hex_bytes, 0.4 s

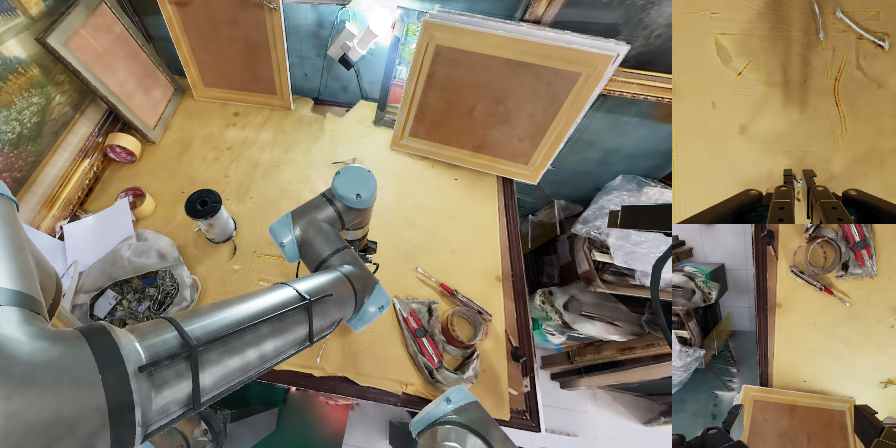R 392 346 182, 5 88 48, -99 -1 13, 88. L 30 730 290, -1 100 -1, -99 -1 16, 11. Camera 776, 0 89 46, 100 0 0

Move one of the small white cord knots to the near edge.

800800800800800800000C9575A845800800800FFF
